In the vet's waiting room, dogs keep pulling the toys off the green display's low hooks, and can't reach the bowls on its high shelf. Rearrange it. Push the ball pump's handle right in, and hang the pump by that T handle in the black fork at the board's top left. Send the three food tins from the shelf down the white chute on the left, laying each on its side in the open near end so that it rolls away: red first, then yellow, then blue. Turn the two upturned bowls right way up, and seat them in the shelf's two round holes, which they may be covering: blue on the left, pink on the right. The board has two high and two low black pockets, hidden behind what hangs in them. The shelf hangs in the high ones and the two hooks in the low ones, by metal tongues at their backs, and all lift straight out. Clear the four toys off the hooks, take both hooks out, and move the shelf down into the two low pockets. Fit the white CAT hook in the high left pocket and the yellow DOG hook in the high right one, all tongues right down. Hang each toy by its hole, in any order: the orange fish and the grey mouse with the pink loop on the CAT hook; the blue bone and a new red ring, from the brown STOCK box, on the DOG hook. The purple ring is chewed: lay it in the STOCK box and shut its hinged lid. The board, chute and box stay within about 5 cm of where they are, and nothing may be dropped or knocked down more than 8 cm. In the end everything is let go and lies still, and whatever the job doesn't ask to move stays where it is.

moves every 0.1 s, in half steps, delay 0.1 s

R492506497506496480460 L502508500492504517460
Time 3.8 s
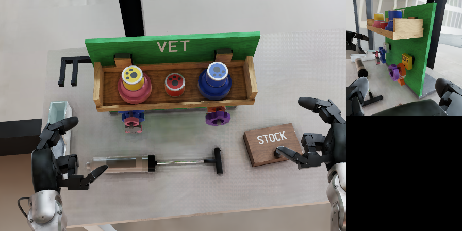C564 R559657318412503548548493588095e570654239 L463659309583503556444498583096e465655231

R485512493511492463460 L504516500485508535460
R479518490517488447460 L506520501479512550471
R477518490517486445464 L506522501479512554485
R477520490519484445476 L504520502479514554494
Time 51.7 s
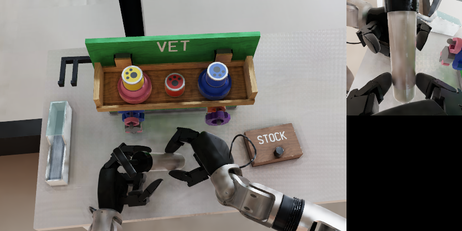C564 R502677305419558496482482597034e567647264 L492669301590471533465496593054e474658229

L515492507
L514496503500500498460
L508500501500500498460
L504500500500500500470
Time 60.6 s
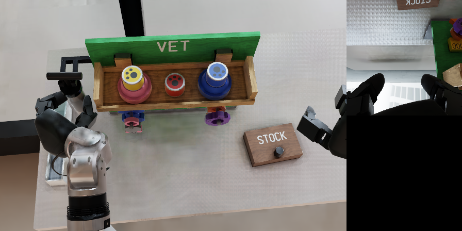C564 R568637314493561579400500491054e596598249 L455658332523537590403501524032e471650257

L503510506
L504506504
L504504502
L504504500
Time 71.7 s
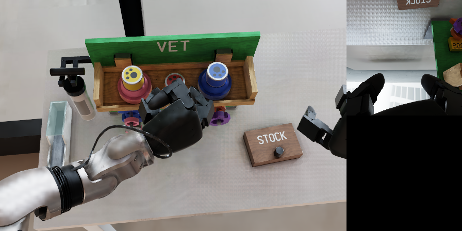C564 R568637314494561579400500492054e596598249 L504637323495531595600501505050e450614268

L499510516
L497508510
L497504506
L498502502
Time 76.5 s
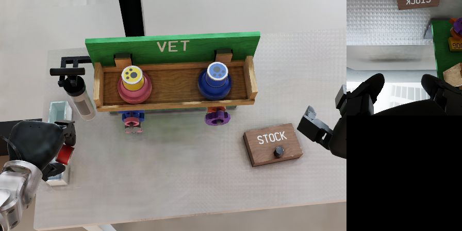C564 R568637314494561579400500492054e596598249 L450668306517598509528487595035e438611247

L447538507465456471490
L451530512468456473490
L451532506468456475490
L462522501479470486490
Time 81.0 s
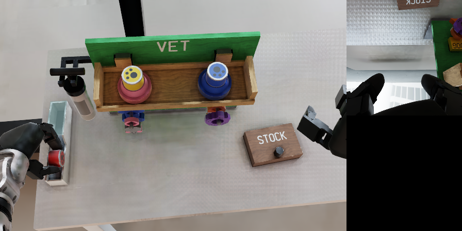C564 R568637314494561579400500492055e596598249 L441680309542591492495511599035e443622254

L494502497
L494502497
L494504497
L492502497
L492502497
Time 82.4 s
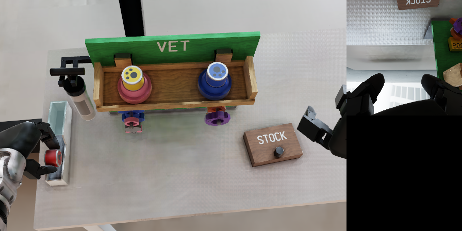C564 R568637314494561579400500492055e596598249 L441678309540591492495511599035e441620253

L489504493
L489504493
L489504493
L486504495
L486504495
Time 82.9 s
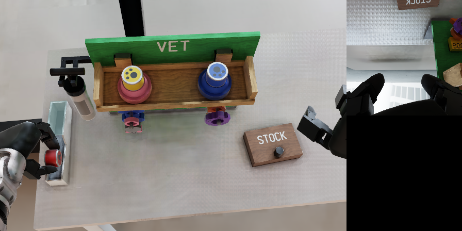C564 R568637314494561579400500492055e596598249 L441678309540591492495511599035e441620253

L486504495
L491504493
L491504493
L493504493
L490504495
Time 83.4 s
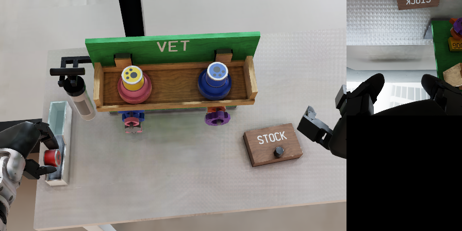C564 R568637314494561579400500492055e596598249 L440678309540591492494511599035e441620253

L488504495
L488504495
L491504493
L491504493
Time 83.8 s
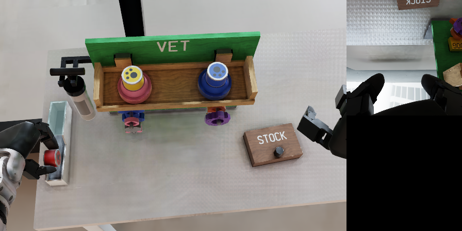C564 R568637314494561579400500492055e596598249 L440678309540591492494511599035e441620253

L490504495
L488504495
L488504495
L488504495
L488504495
L488504495
L490504495
L490504495
L489504493
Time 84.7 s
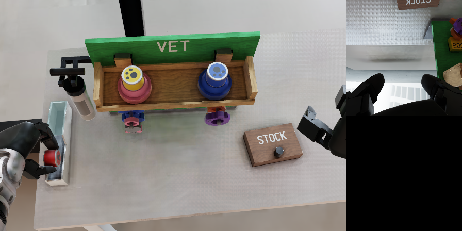C564 R568637314494561579400500492055e596598249 L440678309540591492494511599035e441620253

L489504493497500506490
L489504493
L487506493495500506490
L489504493
L487504493
L491504493
L489504493
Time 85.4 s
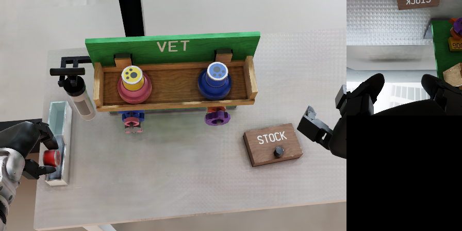C564 R568637314494561579400500492055e596598249 L440678309540591491494512599035e441620253

L489506493
L489504493
L489504493
L491504493
L489506493
L489504493
L486504495
L488504495
L489504493
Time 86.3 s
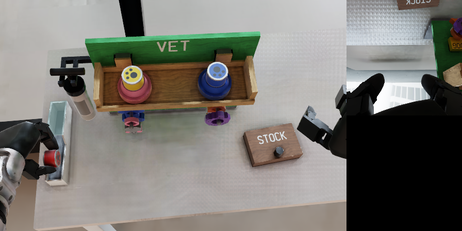C564 R568637314494561579400500492055e596598249 L440678308540591491494512599035e441620253

L491506493
L490506495
L488506495
L490504495
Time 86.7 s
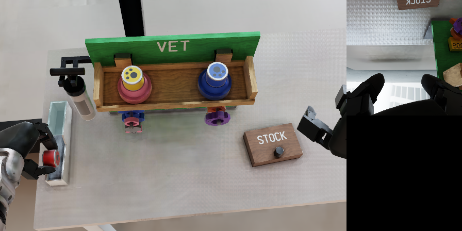C564 R568637314494561579400500492055e596598249 L440678308540591491494512599035e441620253

L493506493
L493506493
L493506493
L493506493
L493506493
L493506493
L491504493
L493512493
L491518493500498504490
L489522493
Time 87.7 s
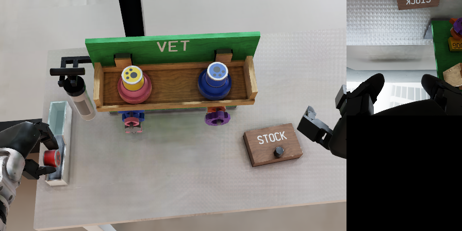C564 R568637314494561579400500492055e596598249 L440678309540591491494512599035e441620253

L489522493
L491522493
L489522493
L489518491497500506523
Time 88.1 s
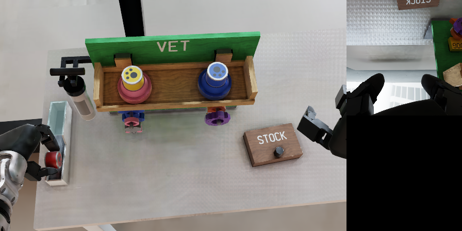C564 R568637314494561579400500492055e596598249 L440681309540591492493511599035e442622254

L489512491497500506523
L491508491498500504517
L491508491496500504512
L491508491496500504509
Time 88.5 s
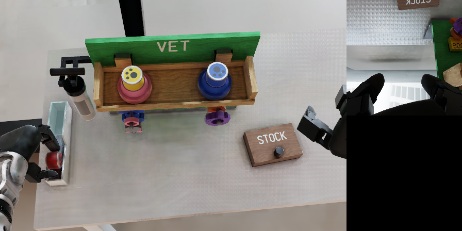C564 R568637314494561579400500492055e596598249 L440682309540591493494511599044e443623254

L491510491496500504507
L493508491498500504506
L493508491498500504505
L493508491498500504505
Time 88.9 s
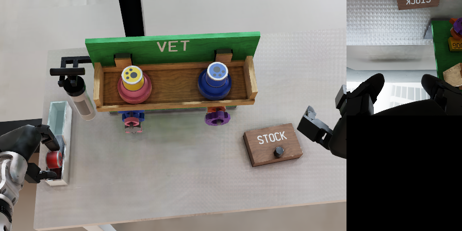C564 R568637314494561579400500492055e596598249 L440682309540591492494511599047e443623254

L489508491497500506505
L489508491497500506505
L489508489495500506505
L489508489495498506505
L489508489496498504505
L489508491496500504505
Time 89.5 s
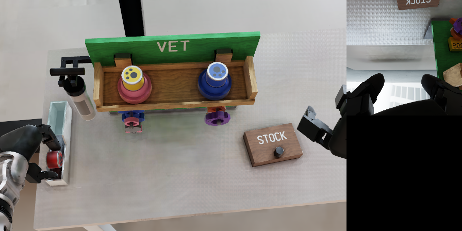C564 R568637314494561579400500492055e596598249 L440682309540591492494511599047e443623254

L487508491498500504505
L489508491497500506505
L493508491498500504505
L493508491
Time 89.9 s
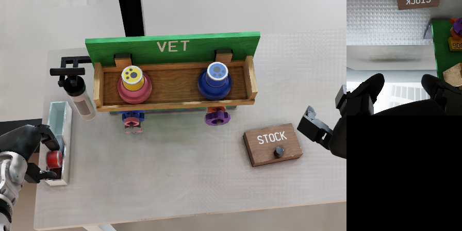C564 R568637314494561579400500492055e596598249 L440682309540591492494511599047e443623254

L489508491495498506500
L489508489495498506500
L489508491
L491508491
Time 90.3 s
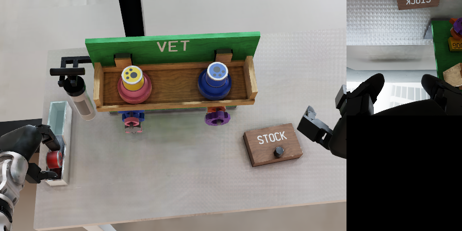C564 R568637314494561579400500492055e596598249 L440682309540591492494511599048e443623254

L489508491
L491508491
L491508491
L491508491
L491508491
L491506491
L493506493
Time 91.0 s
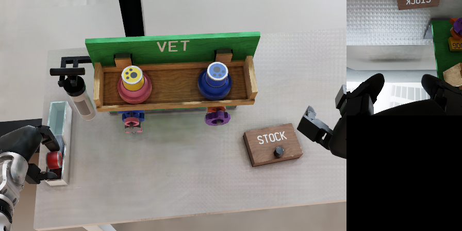C564 R568637314494561579400500492055e596598249 L440682308539592492493512599048e443623254

L494504495
L494502495
L498502496
L498502496
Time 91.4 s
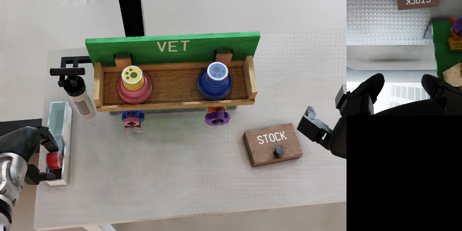C564 R568637314494561579400500492055e596598249 L439682308538592491493512599048e442623254

L496474498
L496446498
L510432497510512503505
L528438499520522506505
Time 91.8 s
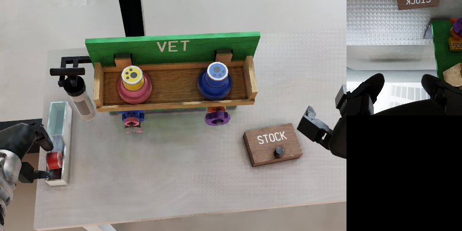C564 R568637314494561579400500492055e596598249 L438676308537593492493511599048e441619252

L540448500531534513505
L548454502537540517505
L552458501540544520505
L552458499542544522505
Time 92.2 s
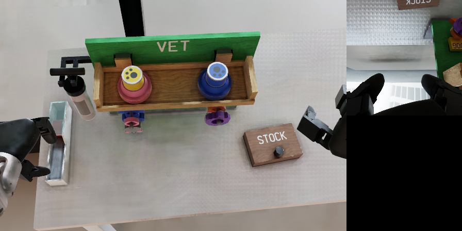C564 R568637314494561579400500492055e596598249 L443667307528596503511494599048e438612247

L554456499544542524505
L554456499544540526505
L556456499544538528505
L556454501544536528505
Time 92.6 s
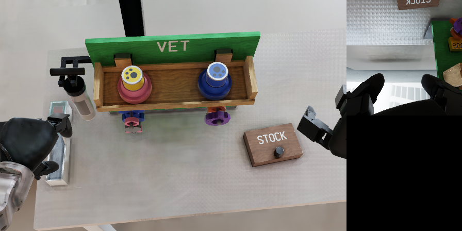C564 R568637314494561579400500492055e596598249 L452659307515596525539471587048e437608243

L558452501543536530505
L558450503543536532505
L558448505543536532505
L558448507543534532505
